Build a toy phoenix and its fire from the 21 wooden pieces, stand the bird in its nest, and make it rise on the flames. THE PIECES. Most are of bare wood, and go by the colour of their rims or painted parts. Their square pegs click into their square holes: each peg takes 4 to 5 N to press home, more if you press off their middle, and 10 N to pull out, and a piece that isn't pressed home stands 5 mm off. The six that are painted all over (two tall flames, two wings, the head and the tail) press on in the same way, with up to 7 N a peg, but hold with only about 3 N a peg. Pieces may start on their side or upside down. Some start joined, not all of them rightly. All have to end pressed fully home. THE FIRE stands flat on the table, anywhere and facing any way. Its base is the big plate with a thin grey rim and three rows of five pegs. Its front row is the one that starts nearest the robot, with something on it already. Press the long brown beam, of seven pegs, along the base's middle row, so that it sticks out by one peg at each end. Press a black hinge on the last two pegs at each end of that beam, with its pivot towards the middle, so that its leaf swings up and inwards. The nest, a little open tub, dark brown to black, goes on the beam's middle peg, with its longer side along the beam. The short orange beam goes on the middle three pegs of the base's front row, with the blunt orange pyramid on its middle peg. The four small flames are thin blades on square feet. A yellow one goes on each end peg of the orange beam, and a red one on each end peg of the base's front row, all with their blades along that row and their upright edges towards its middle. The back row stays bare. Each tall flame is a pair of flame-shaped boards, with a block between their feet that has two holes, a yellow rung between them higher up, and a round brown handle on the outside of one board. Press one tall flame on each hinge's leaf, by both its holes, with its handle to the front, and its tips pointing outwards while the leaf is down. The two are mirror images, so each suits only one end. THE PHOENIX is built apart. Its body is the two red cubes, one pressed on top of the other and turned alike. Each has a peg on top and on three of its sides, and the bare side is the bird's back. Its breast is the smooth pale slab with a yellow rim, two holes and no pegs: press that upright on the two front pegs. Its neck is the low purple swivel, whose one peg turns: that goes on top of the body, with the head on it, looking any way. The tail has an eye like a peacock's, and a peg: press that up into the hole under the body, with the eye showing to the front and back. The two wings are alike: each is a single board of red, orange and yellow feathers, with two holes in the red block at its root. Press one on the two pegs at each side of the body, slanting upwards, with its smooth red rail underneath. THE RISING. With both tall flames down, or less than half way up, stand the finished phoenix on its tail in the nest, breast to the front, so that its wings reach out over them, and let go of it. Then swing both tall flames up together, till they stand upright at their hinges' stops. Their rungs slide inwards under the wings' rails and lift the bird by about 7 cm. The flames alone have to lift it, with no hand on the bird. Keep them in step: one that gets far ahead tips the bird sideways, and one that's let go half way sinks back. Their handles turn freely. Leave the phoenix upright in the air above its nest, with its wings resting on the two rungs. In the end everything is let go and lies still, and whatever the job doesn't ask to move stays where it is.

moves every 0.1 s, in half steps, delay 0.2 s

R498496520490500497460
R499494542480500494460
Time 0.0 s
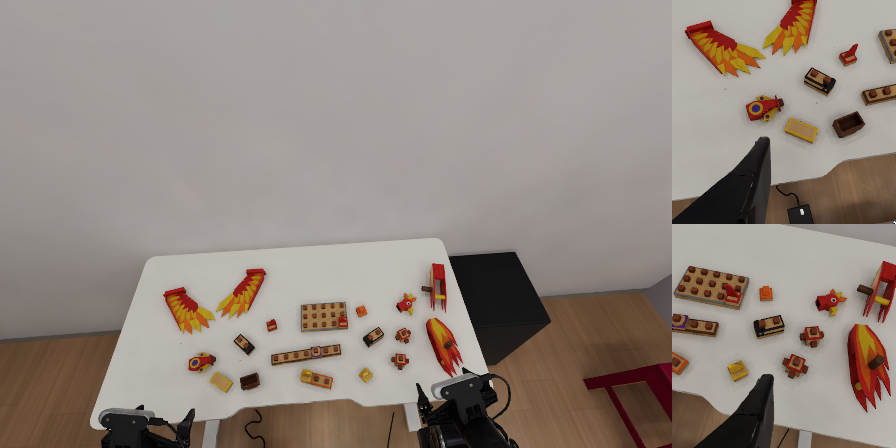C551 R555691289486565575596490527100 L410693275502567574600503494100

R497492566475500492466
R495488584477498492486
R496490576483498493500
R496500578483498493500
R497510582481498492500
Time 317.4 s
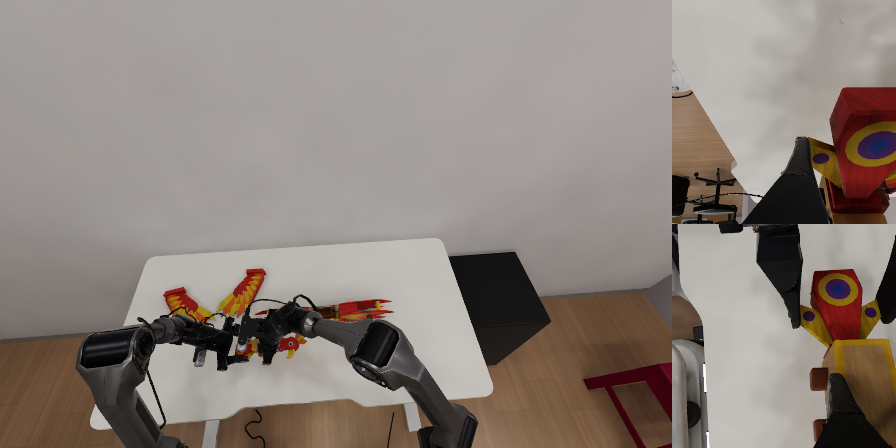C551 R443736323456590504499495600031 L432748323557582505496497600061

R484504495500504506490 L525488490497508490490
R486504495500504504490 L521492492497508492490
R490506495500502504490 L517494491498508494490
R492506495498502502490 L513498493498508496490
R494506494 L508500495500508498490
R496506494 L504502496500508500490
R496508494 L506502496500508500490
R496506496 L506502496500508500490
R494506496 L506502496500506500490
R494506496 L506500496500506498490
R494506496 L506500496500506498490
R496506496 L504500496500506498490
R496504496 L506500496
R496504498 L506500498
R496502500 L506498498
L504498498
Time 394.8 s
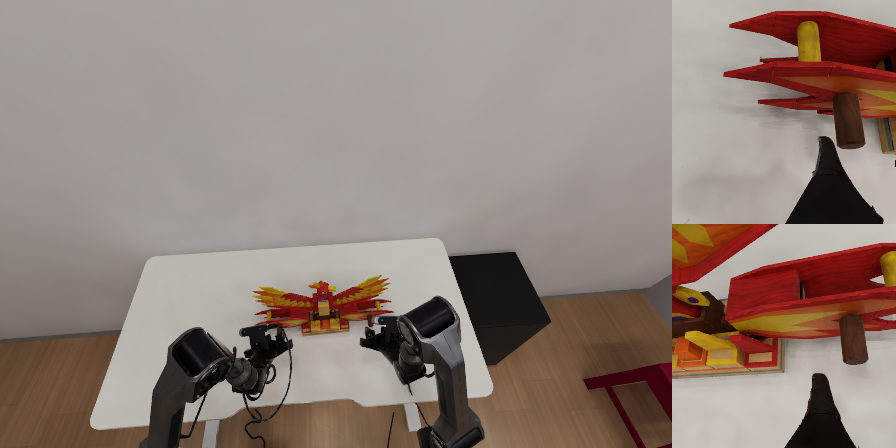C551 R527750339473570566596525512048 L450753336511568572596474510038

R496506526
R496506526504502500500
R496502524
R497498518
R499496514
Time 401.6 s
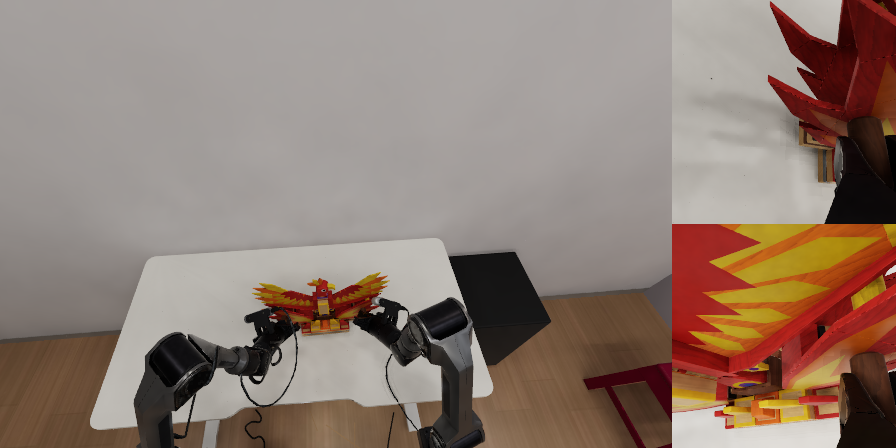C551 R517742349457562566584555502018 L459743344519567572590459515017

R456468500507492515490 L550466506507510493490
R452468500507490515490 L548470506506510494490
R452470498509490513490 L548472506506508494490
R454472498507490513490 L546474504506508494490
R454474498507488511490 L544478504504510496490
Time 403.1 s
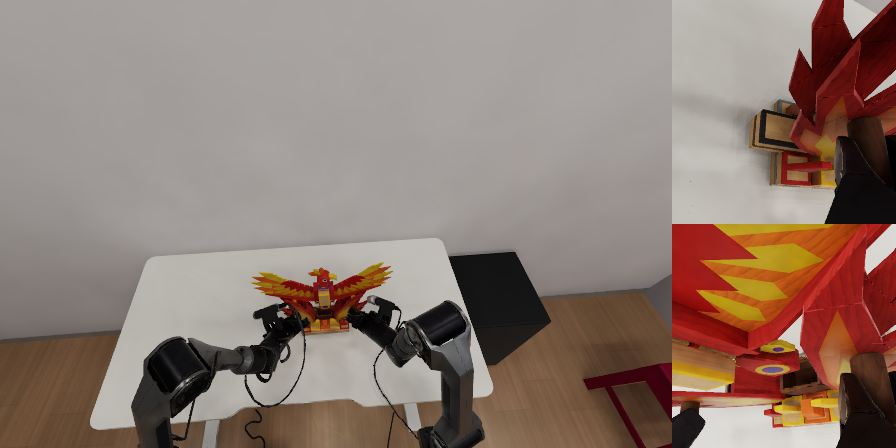C551 R509737348450555566577564504018 L467737345524563574588453512017

L506498496
L504498496
L504498498
L504498498
hold
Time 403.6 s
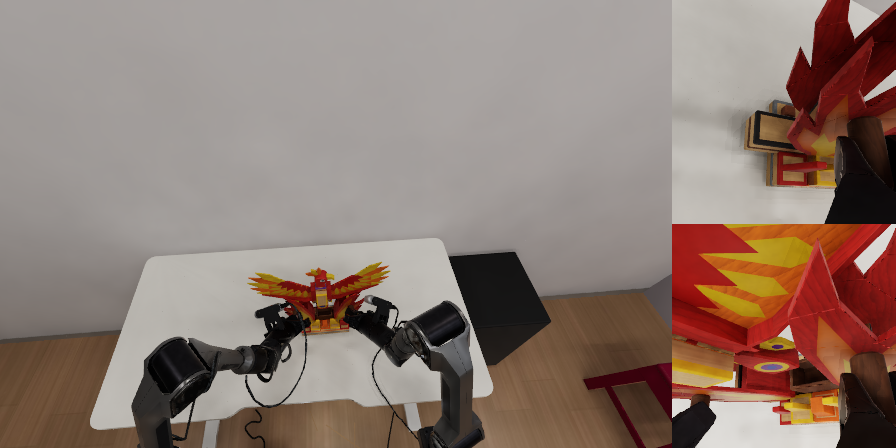C551 R508736348448555566576564507018 L468737345525563574588454510017

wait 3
R498498500 L504498500
R492496499 L508498501
R484496499 L516496501
R480494500 L520496504
R482496501 L514496503
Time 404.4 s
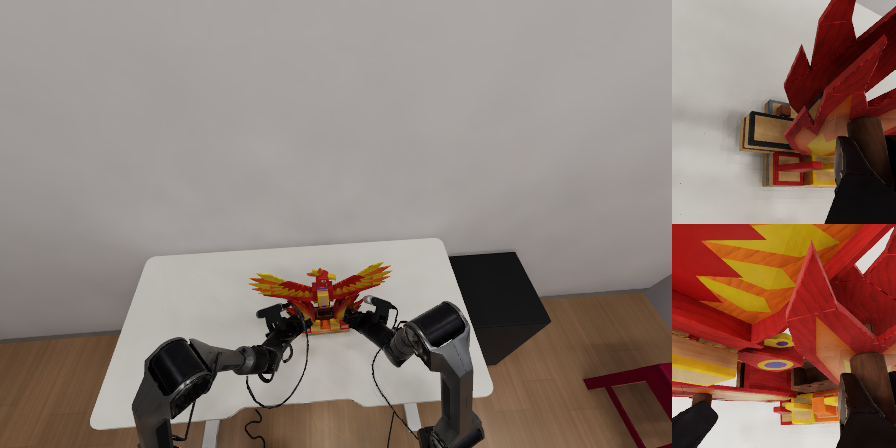C551 R507736348449555566577564507018 L470737345525563573588454509017

R484496503 L512498503
R484496503 L512498505
R482498503 L516498505
R482498503 L516498505
R484498503 L512500505
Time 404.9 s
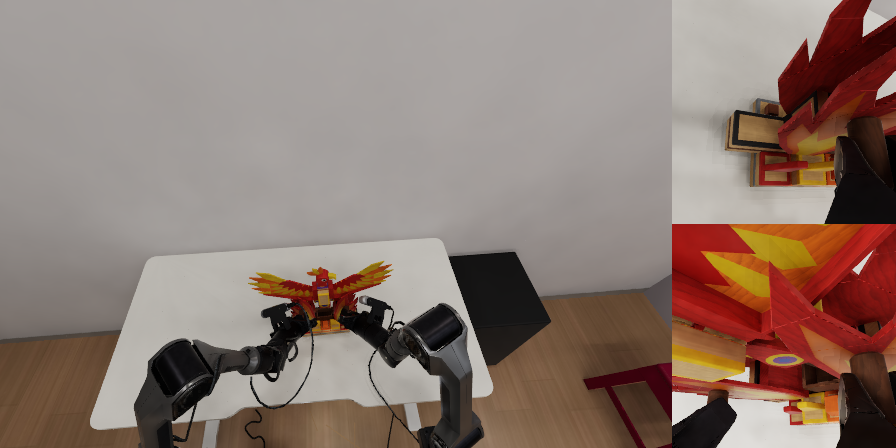C551 R503735347448555566577564508018 L473736345526563573589454508017

R492500505 L504500506
R498500506 L499500508
R500500506 L497500508
R500500506 L497500508
R500500506 L497502508
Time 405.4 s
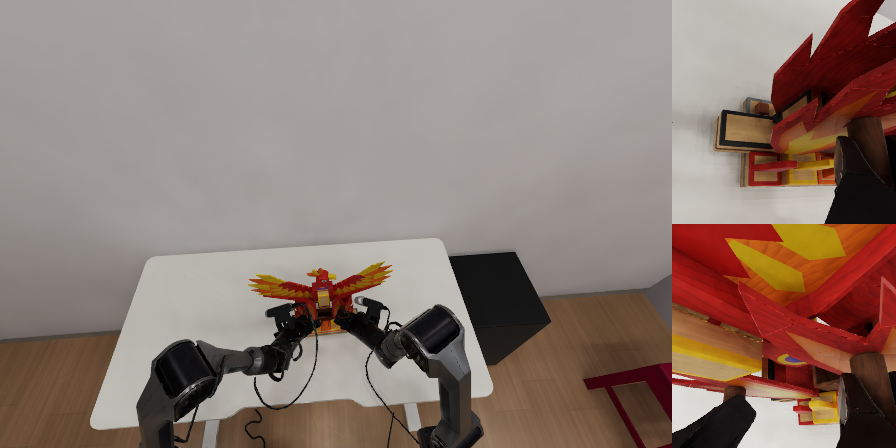C551 R501735347448555566577564508018 L475736345526563573589455508017

R500500506 L497500508
R500500506 L498500506
R500500504 L496500504
L496502504
L496500502
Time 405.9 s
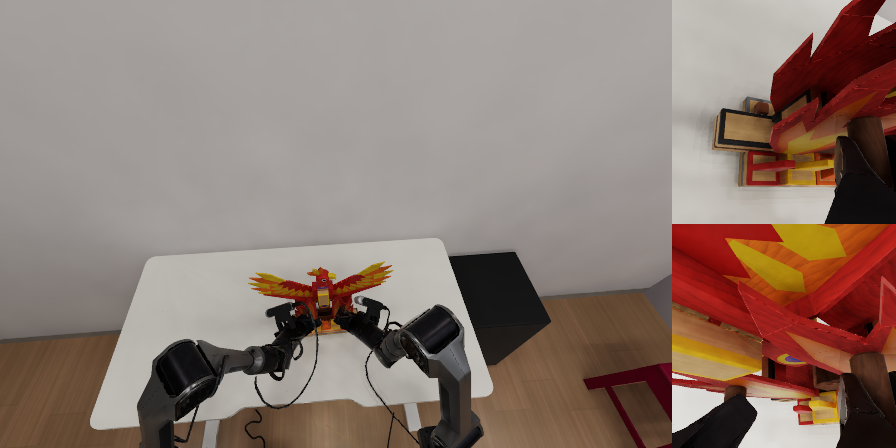C551 R501735347448555566577564507018 L475736345525563573588454509017

L496500502
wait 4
R504502500500502500521 L498502500500500500522
R506504498500502498521 L500502498500500500522
R508508497498504498515 L500502496498498500515
R515518491494506496500 L498504494
R528508476492506497500 L494492479
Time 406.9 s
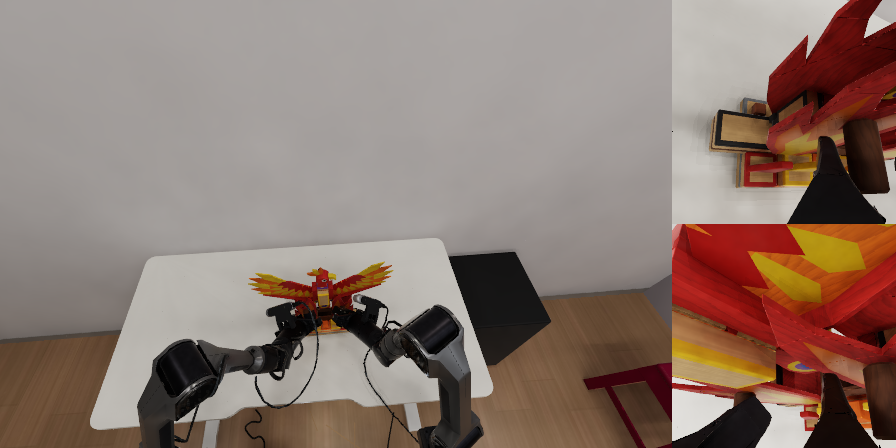C551 R500734349448553567576564510038 L476735346526563573588454508038

R537498461492504497500 L487482463
R551484442492504497500 L476466444
R562476433492504497500 L469458431
R559478435492504497500 L469460435
R555486440490504495500 L470466443
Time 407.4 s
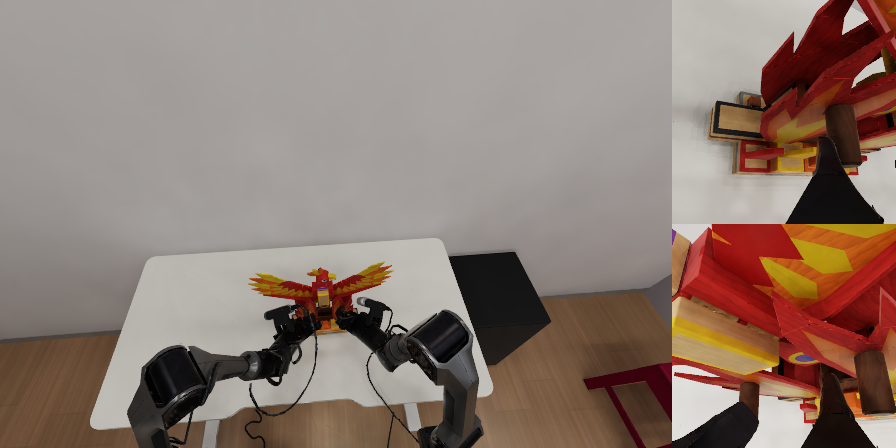C551 R504728343448551568576564509038 L475729339527562573588453508038

R540502455488502495500 L477484464
R531516468488502495500 L482496478
R524524478488504495500 L485504487
R522524480488504495500 L487506489
R522524482488504495500 L489508491
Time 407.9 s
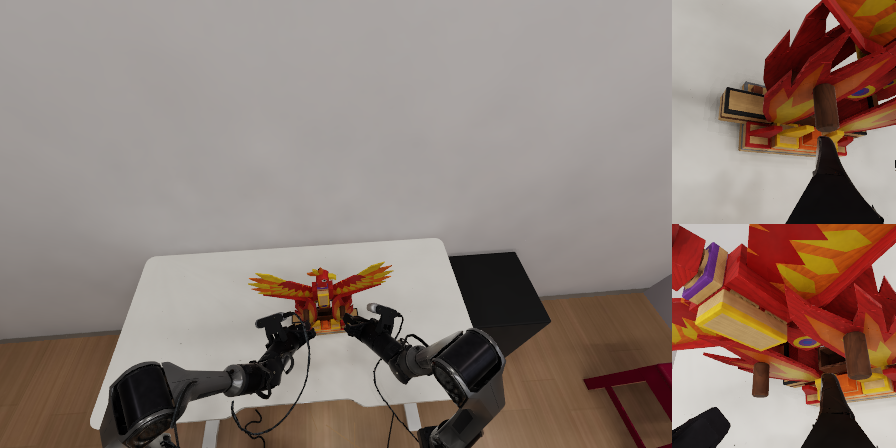C551 R508724338448551569576564510038 L473724334527562574588453508038

R522524482488504495500 L489508491
R517520485490502497500 L491506493
R513512493494502500500 L494504496
R506504496
hold
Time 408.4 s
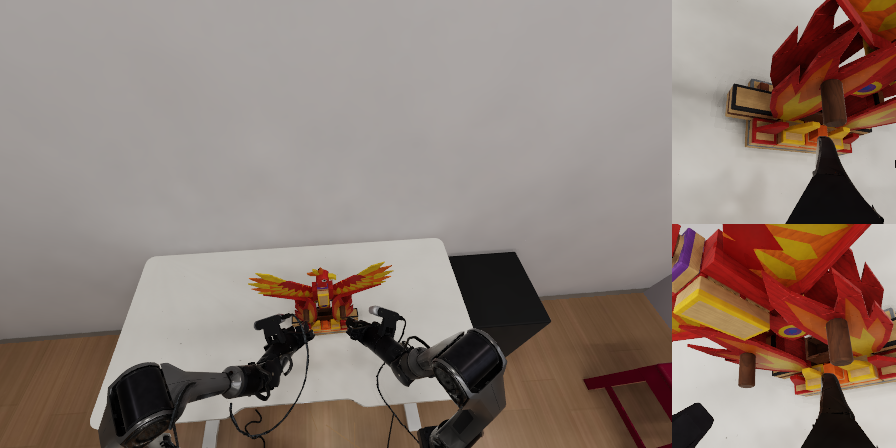C551 R511726336450555567577563506038 L471725332525563573588454510038

hold
hold
hold
hold
hold
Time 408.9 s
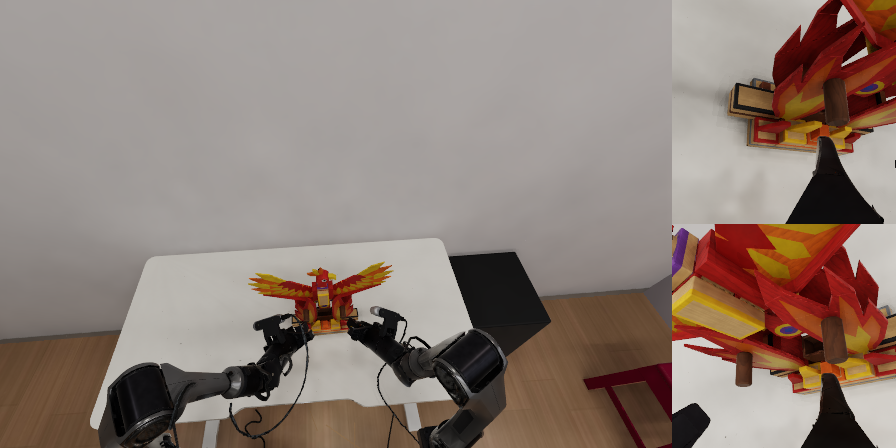C551 R511726336450555567577563506038 L471725332525563573588454510038

hold
hold
hold
hold
hold
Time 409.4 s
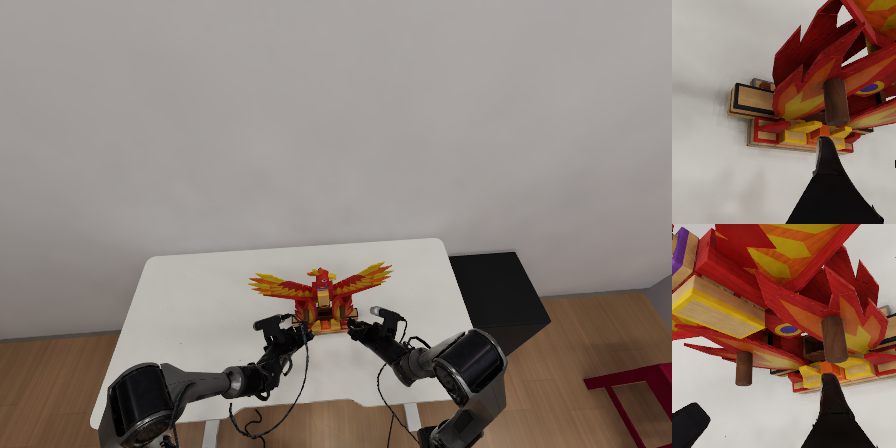C551 R511726336450555567577563506038 L471725332525563573588454510038

hold
hold
hold
hold
hold
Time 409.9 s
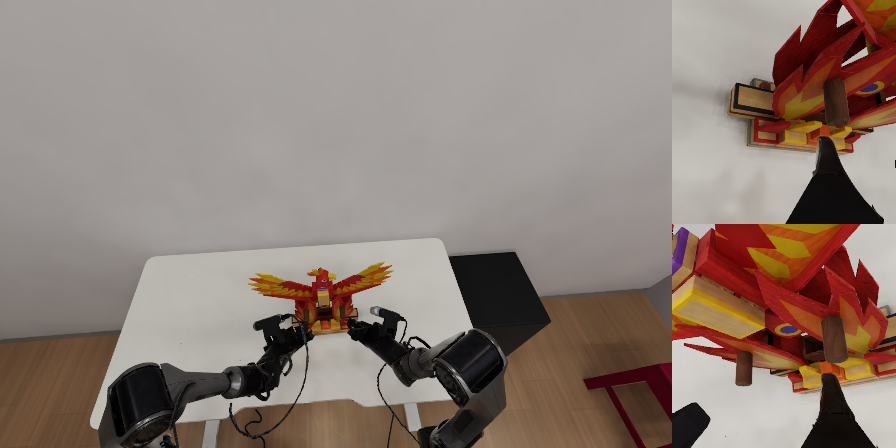C551 R511726336450555567577563506038 L471725332525563573588454510038

done
